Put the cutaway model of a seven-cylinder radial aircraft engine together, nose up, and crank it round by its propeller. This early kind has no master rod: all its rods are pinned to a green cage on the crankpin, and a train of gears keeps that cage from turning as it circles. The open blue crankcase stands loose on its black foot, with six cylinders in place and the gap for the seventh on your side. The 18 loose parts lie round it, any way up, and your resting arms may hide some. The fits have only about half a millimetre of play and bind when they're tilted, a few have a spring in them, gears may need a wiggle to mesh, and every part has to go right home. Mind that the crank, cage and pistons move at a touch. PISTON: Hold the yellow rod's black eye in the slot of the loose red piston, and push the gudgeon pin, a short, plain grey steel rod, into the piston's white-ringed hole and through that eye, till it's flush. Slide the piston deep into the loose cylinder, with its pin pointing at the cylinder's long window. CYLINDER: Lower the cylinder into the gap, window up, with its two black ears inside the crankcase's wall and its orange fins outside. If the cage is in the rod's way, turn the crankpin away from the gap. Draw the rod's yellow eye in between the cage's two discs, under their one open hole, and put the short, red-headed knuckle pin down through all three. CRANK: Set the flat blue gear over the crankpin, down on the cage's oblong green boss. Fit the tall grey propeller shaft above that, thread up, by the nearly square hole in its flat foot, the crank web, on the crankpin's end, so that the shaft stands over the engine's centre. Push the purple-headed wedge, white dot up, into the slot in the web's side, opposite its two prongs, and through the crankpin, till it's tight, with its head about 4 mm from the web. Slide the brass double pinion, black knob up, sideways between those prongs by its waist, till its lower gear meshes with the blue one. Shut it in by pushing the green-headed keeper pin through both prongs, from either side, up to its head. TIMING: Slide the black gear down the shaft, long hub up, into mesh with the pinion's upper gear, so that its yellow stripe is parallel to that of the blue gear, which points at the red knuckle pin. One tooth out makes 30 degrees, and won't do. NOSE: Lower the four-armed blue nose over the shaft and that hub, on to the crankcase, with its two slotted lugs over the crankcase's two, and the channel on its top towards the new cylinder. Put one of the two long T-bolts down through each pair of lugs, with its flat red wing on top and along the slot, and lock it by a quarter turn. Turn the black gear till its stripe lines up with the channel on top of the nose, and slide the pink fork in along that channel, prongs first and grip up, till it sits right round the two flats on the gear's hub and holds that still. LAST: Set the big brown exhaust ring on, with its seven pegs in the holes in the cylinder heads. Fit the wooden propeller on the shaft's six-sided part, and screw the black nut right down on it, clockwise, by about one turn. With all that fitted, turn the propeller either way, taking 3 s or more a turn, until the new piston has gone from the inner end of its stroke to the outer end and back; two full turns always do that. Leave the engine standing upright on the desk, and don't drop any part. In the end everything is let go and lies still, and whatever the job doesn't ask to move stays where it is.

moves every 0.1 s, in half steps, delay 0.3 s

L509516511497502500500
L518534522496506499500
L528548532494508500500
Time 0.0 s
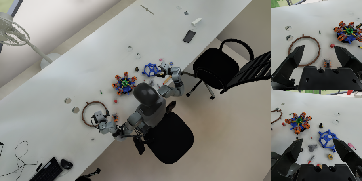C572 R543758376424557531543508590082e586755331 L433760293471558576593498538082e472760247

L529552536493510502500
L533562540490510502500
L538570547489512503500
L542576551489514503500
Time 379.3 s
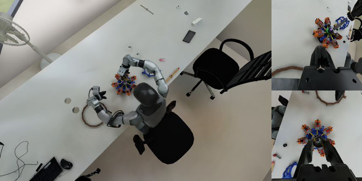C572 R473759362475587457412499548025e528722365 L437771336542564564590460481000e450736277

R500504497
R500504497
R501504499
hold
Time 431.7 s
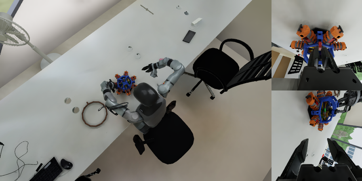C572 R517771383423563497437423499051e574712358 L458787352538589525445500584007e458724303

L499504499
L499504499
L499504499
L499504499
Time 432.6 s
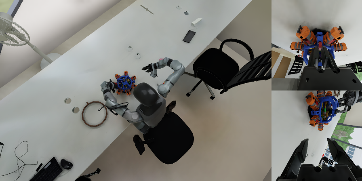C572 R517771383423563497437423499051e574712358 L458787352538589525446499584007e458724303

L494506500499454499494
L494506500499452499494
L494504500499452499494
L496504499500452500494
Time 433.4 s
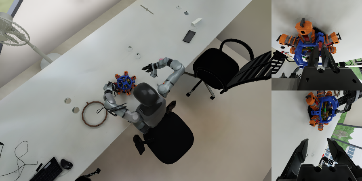C572 R517771383423563497437423499051e574712358 L457787353523589539415499553007e457718299

L496506499499454499494
L497506497500454500494
L497504497500454500494
L497504497499454499494
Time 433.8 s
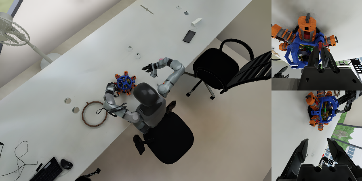C572 R517771383423563497437423499051e574712358 L456787353513589544404500529007e456717298

L497504497499454499494
L497504497499452499494e491516492
L497504497499452499494e491518492
L497504497501454499494
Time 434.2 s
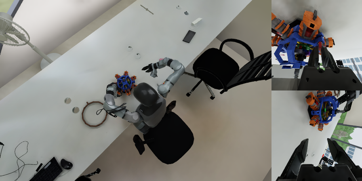C572 R517771383423563497437423499051e574712358 L456787353501589545400499503007e456717297

L497504497500454500494
L497504497501454499494
L497504497500454497494
L497504497500454497494
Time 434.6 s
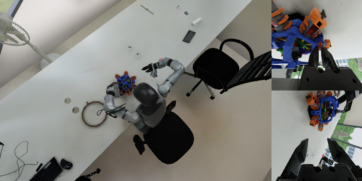C572 R517771383423563497437423499051e574712358 L456787353488589544403499477007e455719297

L497504497500454497494
L497504497501468499494
L500504497501482499494
L500504497501492499494
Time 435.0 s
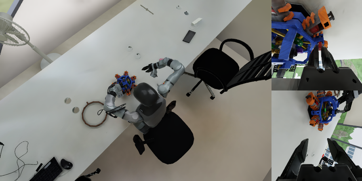C572 R517771383423563497437423499051e574712358 L455787353478589539412498453007e455720297

L500504497
L500504497
L500504497
L500504497
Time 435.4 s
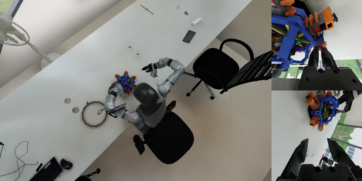C572 R517771383423563497437423499051e574712358 L455787353475589538415498448007e455721298

L499504499
L503500497500498497514
L504496496500498497505
L507496496500498497506
L511496500
L507496501
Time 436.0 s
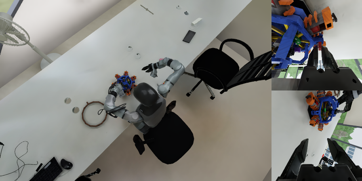C572 R517771383423563497437423499051e574712358 L454787352473589537416497446015e455721298

L507496504
L507496504
L507496504
L508488500
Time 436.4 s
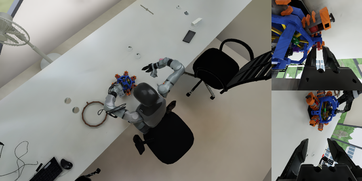C572 R517771383423563497437423499051e574712358 L454787352473589537416496446015e455721297

L507478496
L508468488
L511466486500502500500
L511478491
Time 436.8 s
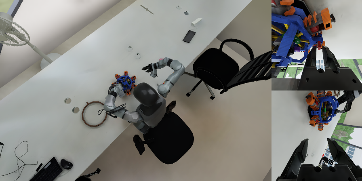C572 R517771383423563497437423499051e574712358 L455785352473589537416498446015e455720296

L510492496
L506500500
hold
hold
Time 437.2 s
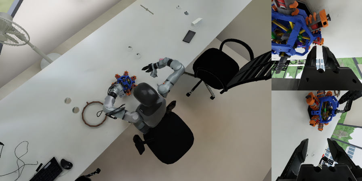C572 R517771383423563497437423499051e574712358 L456781350473589537416498446015e454717294

hold
R510508493492512506500 L494486486507500490500
R521514484483524512500 L487472468511498480500
R526520478476534516500 L482462452515498470500
R525520474475536518500 L486460451516500468500
R530524471469542521500 L484452438519500460500
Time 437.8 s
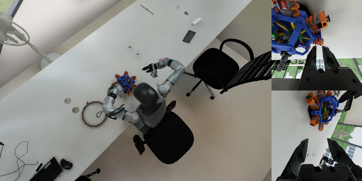C572 R519772382421561500439421505051e575712357 L454779347477589540417503445015e453716289

R539528465464550523500 L481444430523500456500
R543530464462552525500 L483446428522500454500
R543530466464552523500 L481450435520498458500
R531522477475536515487 L483458442516500463500
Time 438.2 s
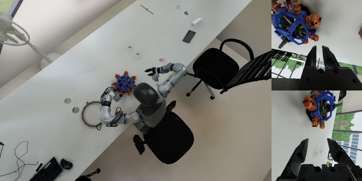C572 R524776377416553510453418533051e578713355 L449769337495586551422528444015e452714272

R518514484485520507487 L480460445515498467500
R510506493494508503476 L486478465508500480500
R507508493496504499482 L494492483503500489500
R519516483486518506490
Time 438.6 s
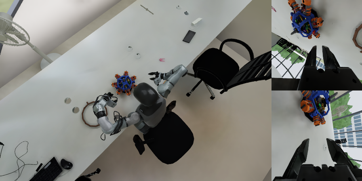C572 R529779373414545522472420554040e578714356 L446761326513578561432552448015e455715260

R533526471473534513500
R549534461462550519500 L501504499
R553534462458556524500e500554511 L500504500
R556534459457560525500e507566504
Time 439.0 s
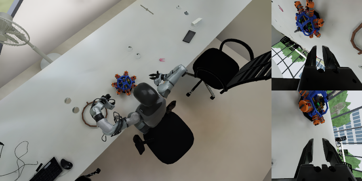C572 R531781371414543526480423561023e577717357 L445759324516576563435556449015e455715259

R547526468463560531500
R535520475467558532500
R552530466462558528500
R557532463461558524500e527562465
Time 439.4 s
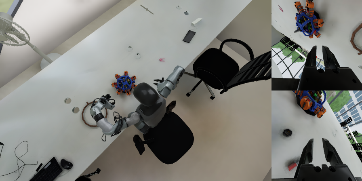C572 R540788363420540545515441579023e577727359 L445759324516576562435556448015e455715259

R557532463461554524500e538550451
R550524471465552522500
R536524474467548526500
R539524471468544522500
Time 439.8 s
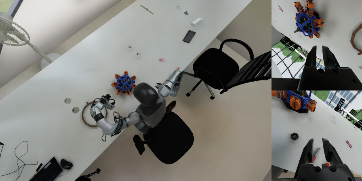C572 R549794357433541562551465579023e579740355 L445759324516576562435556448015e455715259

R540524469469540521500
R537522469472536518500
R536524468472534518500
R526516475479522510500
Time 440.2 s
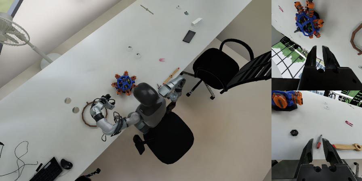C572 R555798353446543572575487564023e584746346 L445759324516576562435556448015e455715259

R517508483487510505500e511500480
R510502487493500499500e510492490
R510502484494498497500
R507502484494498497500
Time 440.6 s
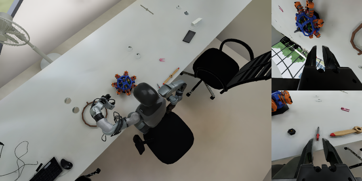C572 R558801351454546576585500552023e586749341 L445759324516576562435556448015e455715259

R508502483493498496500
R505502483494496497500
R503502489
R501500493
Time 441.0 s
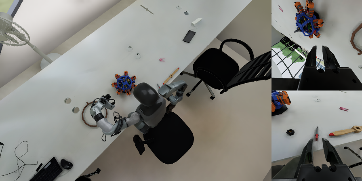C572 R559801351454547576586499552023e587748340 L445759324516576562435556448015e455715259

R498500496
hold
hold
hold
